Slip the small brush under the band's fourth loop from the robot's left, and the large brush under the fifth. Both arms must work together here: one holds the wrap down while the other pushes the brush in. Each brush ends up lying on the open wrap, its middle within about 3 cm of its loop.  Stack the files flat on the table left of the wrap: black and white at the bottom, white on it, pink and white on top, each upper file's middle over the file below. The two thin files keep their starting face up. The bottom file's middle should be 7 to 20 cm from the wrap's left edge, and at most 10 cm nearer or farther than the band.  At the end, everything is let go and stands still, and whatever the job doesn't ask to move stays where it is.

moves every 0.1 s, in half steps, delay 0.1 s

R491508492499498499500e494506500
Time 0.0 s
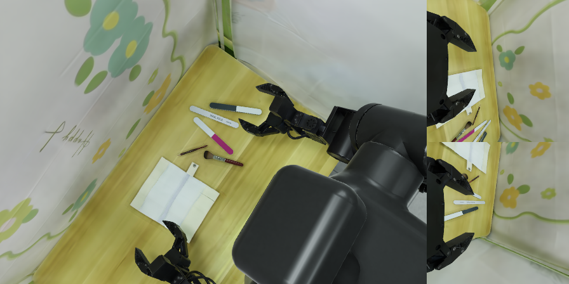C584 R520791309431560540547496588103e623700248 L450792214443560556570501571103e532700127

R469530469494490495500e480520504
R435560435488478492500e459540509
R407578406484468488500e437558515
R386586387481458482500e415568522
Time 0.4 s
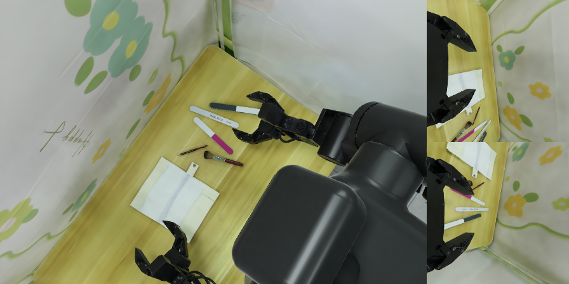C584 R511803297431568525534499594103e615707250 L450792214443560556570501571103e532700127

R373582378484452479500e396572530
R372570382486450477500e381568537
R381556393492448473500e372560542
R392538422499450472500e365548544
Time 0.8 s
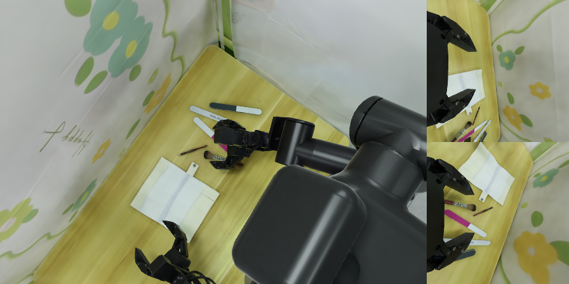C584 R492818275440580497504506600103e598718255 L450792214443560556570501571103e532700127

R407520453503454470500e365534547
R420502486510462471500e372520545
R434490513516470474500e386508541
R444482525516478480500e404498534
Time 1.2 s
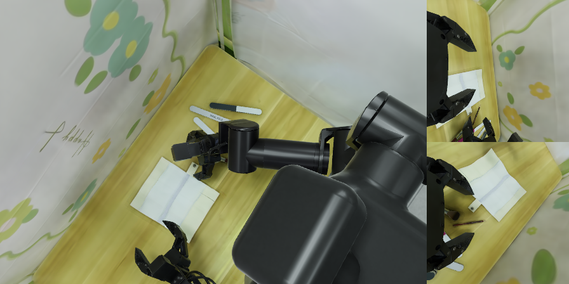C584 R478823267463592485476506597103e574724263 L450792214443560556570501571103e532700127

R459480530516486485500e427496526
R473484521511492491500e455496516
R486490506503496497500e480498506
R496496502
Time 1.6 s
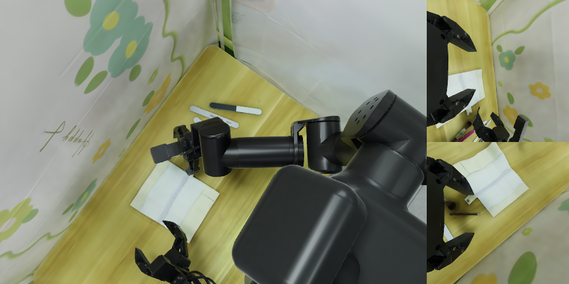C584 R471820271474596491467500594103e561723268 L450792214443560556570501571103e532700127

hold
hold
hold
R500502500500500500494 L505506507499508499500
R500504500500500500494 L509512511497516500500
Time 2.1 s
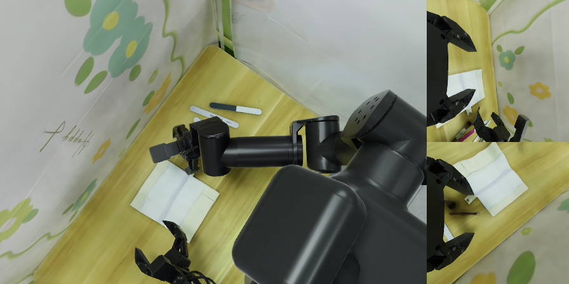C584 R471820271473596491467500594102e561723268 L450793214444560557571501570103e530701126

R501508501500500500470 L517528523496536499488
R501510501501502501473e501498525 L527540533494550497488
R503512503501502501460e500498533 L523544537490558499481
R503510514503498500469 L524546541490560499487
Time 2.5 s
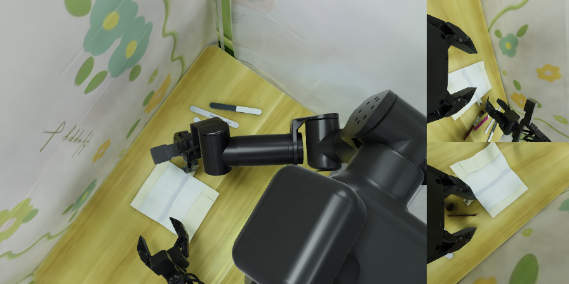C584 R472822271473596491468500595070e561723270 L457800220466564569590501544091e519703125

R502512510501500499460 L523546540492560500483
R504518504501500499468 L520546540492560500488
R501524501500500500478 L520546540492560500483
R500528500500500500491e488496522 L516542545493560499488
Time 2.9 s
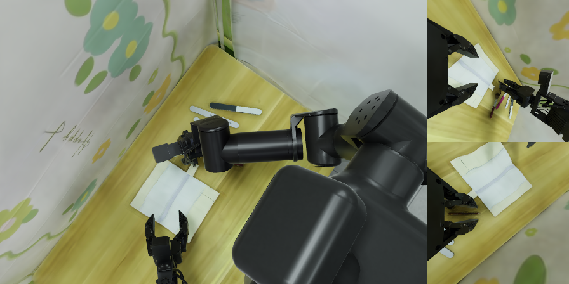C584 R472826271473596491468500595028e560723273 L464810228498569572600501502073e502708128

R499522501e487496526 L511542538494550500487
R496514510 L503538535496540502492
R496506504 L501528520497522500495
R500504500 L494516516499508501500
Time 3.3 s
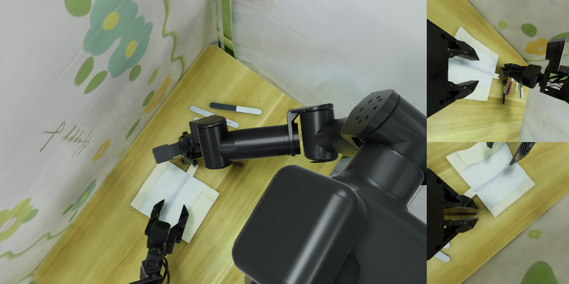C584 R472829272474596491468500595026e558722275 L467818233519571567596500473060e491713136

Re498498514 L499510504
Re496498516 L503502503
R499500510
R499500504
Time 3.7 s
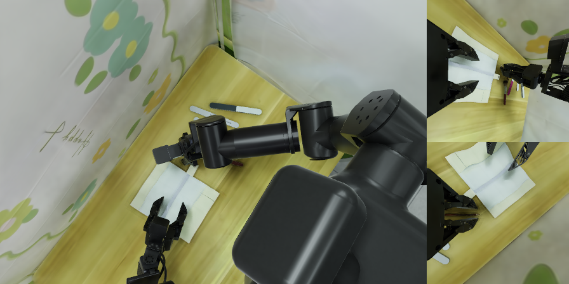C584 R472829271473596491468500595026e558722276 L467819234519572567596500472060e489714138

hold
hold
hold
hold
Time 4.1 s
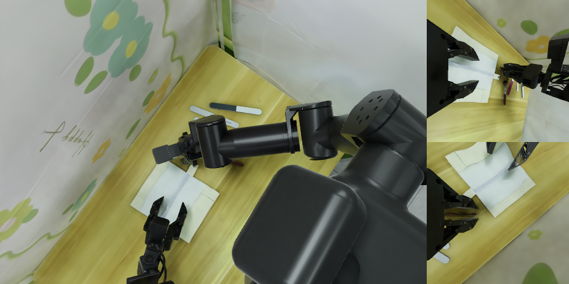C584 R472829271473596491468500595026e557722276 L467819234519572567596500472060e489714138

hold
hold
L499512501
R501502501 L497522503
R500504500500500500473 L495536506501500499500
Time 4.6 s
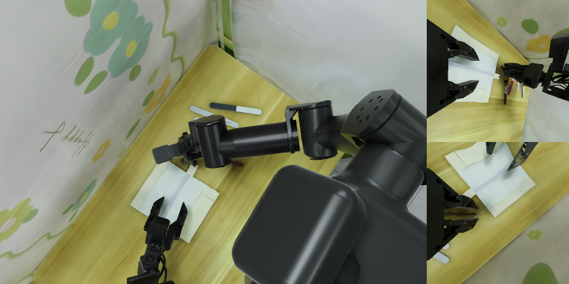C584 R472829271473596491468500595026e557722277 L467821234520572567596500472060e489715141

R500504500500500500473 L492544506
R499502499500500500482e495496520 L493536505
R500502500500500500495e495496523 L495522506
R502500507503500500495 L495512506
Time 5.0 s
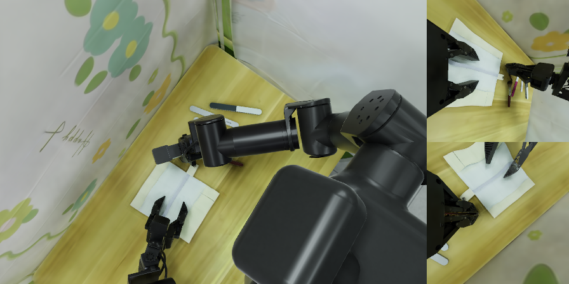C584 R472830271473596491468500595006e557722278 L467827234520571567596499472060e488717146

R502496504503500500495 L496510502
R501476499500500500495 L494506503
R497456494e514498526 L496504502
R483454489490512505495e511498521 L497504500
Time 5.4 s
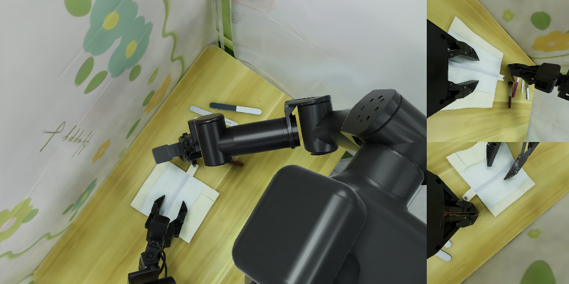C584 R472826271474596491469500595006e558722280 L466829235520571567596499472060e487718148

R468458490483522509495 L499504499
R455474481474536511495 L499504499
R449492470467544513495 L499504499
R446500464462548514495 L499504499
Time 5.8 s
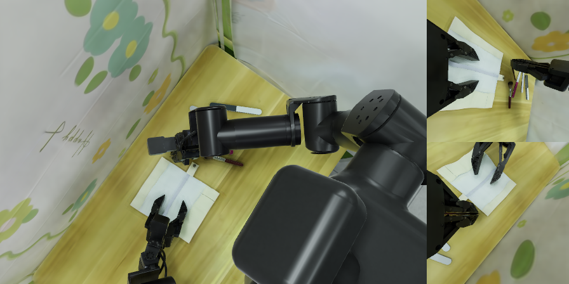C584 R463820267463591483490515598006e559722278 L466829235520571567596499472060e487718148

R448502468464548513495e493502472 L499504499
R446500467462548511495e491500486 L499504499
R447500472464548513495 L499504499
R447500475467546513495 L499504499
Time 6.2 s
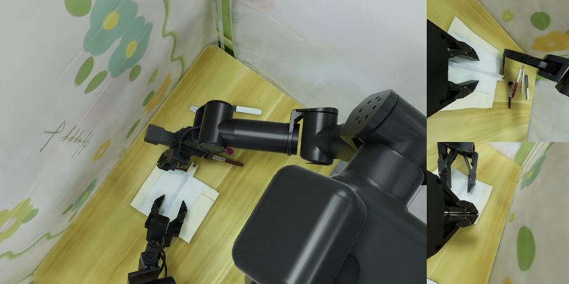C584 R454820261449582475516538591006e557723273 L466829235520571567596499472060e487718149

R454508476469542510495 L500504497
R470520483480526506495 L500504497
R483530489489514503495 L500504497
R491528495496506502495 L498504496
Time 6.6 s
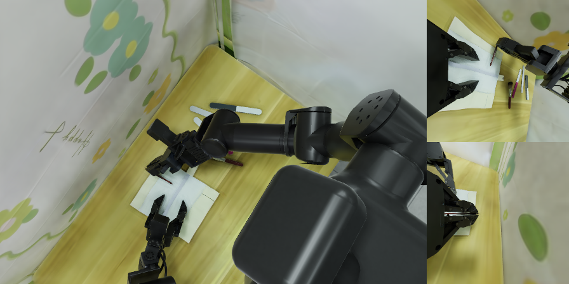C584 R445823257436572475535557574006e553722274 L466829235520571567596500472060e487718149

R497524500 L500504497
R497512500 L500504497
R499506501 L500504497
L500504497
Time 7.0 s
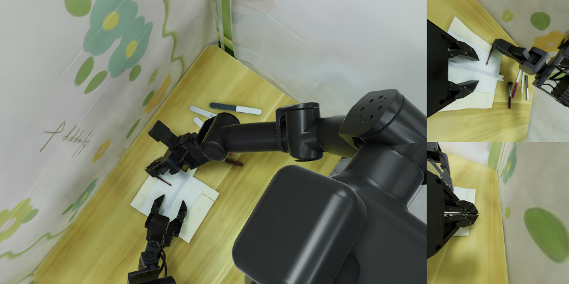C584 R445826257436572475535557575006e549720275 L466829235520571567596500472060e487718149

L500504497
L498504496
L498504496
L500504497
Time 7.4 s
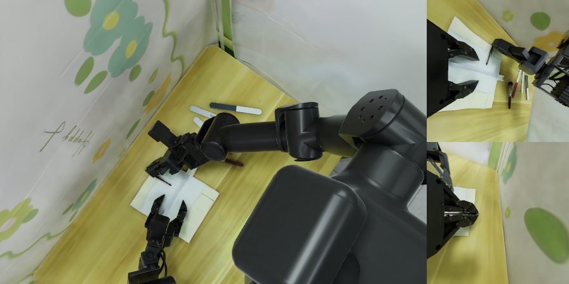C584 R445826257436572475535557575006e549720276 L466829235520571568596500472060e487718149

L500504497
L500504497
L500504497
L500504497
L500504497
L498504496
L498504496
L500504497
R501500499 L500504497
R504500498 L500504497
R510500495501500501495 L498504496
R515500489502500504495 L498504496
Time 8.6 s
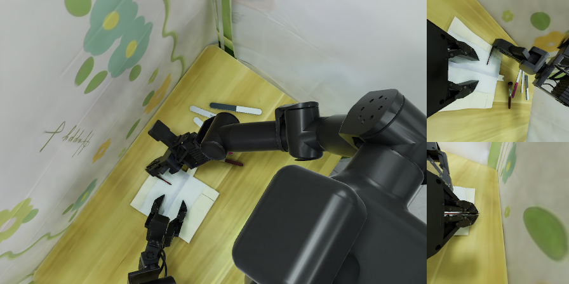C584 R445826257435573476535556575006e550720276 L466829235520571568596500472060e487718149

R519502485 L500504497
R522502482500498503495e523504513 L500504497
R522502482e522504517 L500504497
R523502483 L498504496
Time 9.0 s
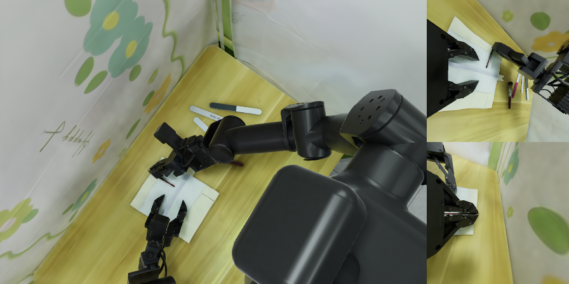C584 R449826255434571477534557575006e554722277 L466829235520571568596500472060e487718149

R521500484 L498504496
R522502482 L500504497
R527502476497500497495 L500504497
R533504476495500493495 L498504496
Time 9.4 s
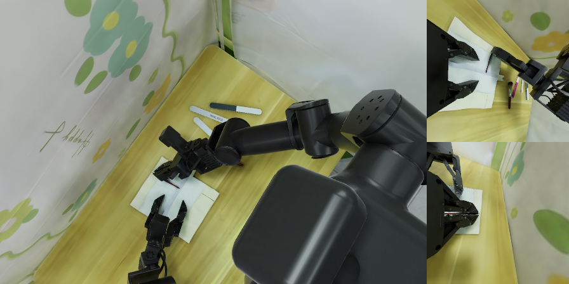C584 R452826253434571477534556575006e558722278 L466829235520571568596500472060e487718149

R539506473494500492495e522502512 L498504496
R537506474494500492495e520500513 L498504496
R534506475495496493495 L498502496
R527504479497498494495 L498500496
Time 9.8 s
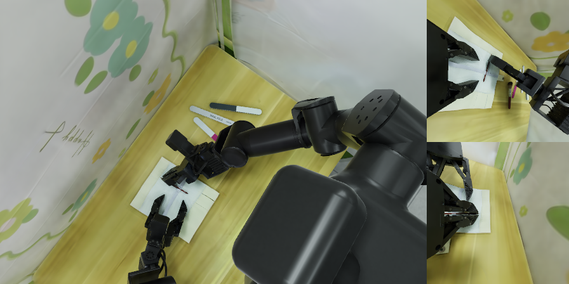C584 R460828249438574474537557573006e562723279 L466829235520571568596500472060e487718149

R518502484
R511500488
R505500491
R504500493e496498507
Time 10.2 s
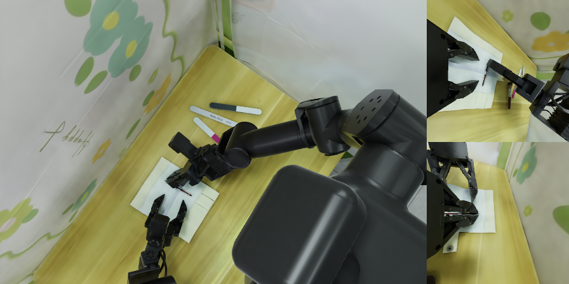C584 R461828248439575474538556573006e564723280 L466829235520571567596500472060e487718149

R503500494
R501500496
hold
hold
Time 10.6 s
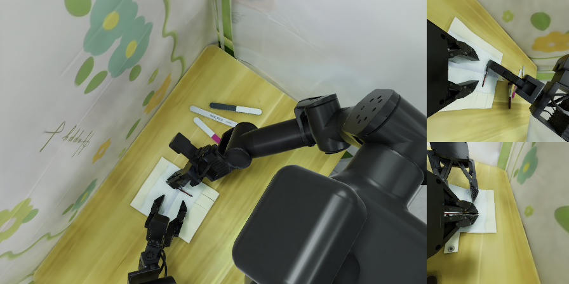C584 R462828247440575473538557573006e564722280 L466829235520571567596500472060e487718148

hold
R498500496499500499514
R498498496499500499509
R501494499500500500506
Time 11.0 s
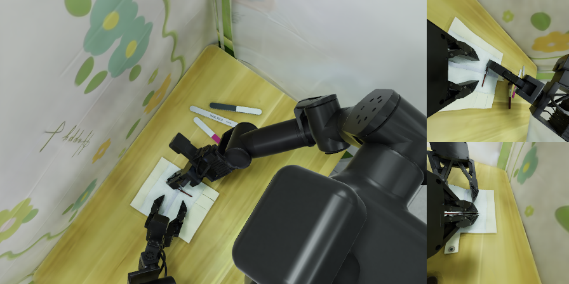C584 R462827246440575473538557573013e565722281 L466829235520571567596500472060e487718148

R506490503
R514470505500500500515
R523454508497500500515
R519458509499500501516
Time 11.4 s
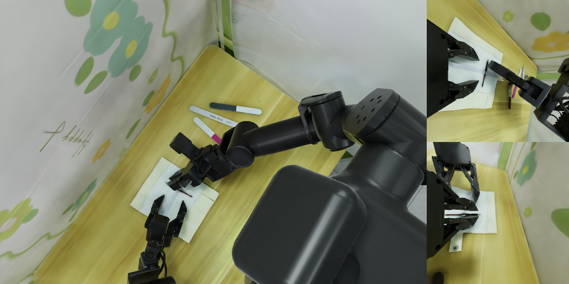C584 R464824247440575473538557573020e567722283 L466829235520571567596500472060e487718148

R514470508500500500508
R506482500499500501505e511494518
R501492501e502496513
hold
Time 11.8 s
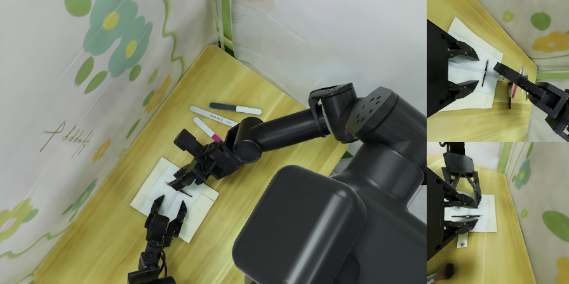C584 R466819248440575473538557572031e573721287 L466829235520571567596500472060e487718148

R497496500
R496496499
R497498500
hold
R503498494501498499500e501500499
R510496480504492498500e507502490
R521492468508484497500e516506480
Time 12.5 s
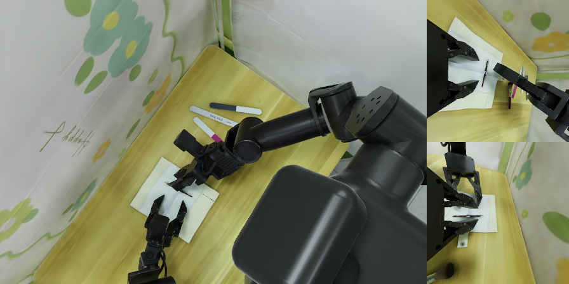C584 R467819247441576473536555575032e574721286 L466829235520571567596500472060e487718148

R534494460511480494500e526506466
R541494473517480494500e532508459
R554502495524482489500e539506455
R566508520529484486500e542504452
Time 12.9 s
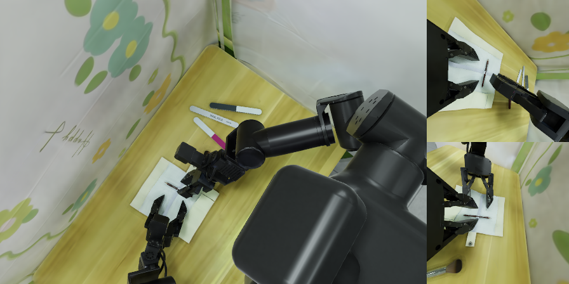C584 R476819243450583475526542587032e579722280 L466829235520571567596500472060e487718148

R573512548533488482500e542500452
R584516572536494479500e541498453
R584512583534498477500e538496456
R585508581530502476500e534494460
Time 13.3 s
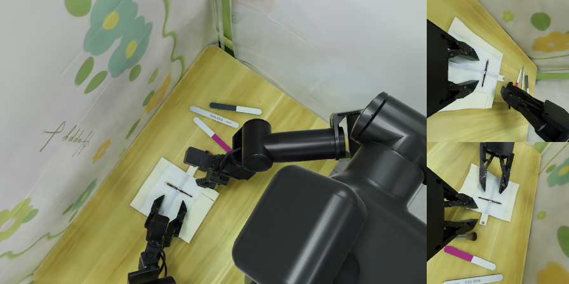C584 R493822258464593496523513596032e586722272 L466829235520571567596500472060e487718148

R571502568522504482500e526494469
R546502542514502488500e518496481
R520502513504502496500e508498491
hold
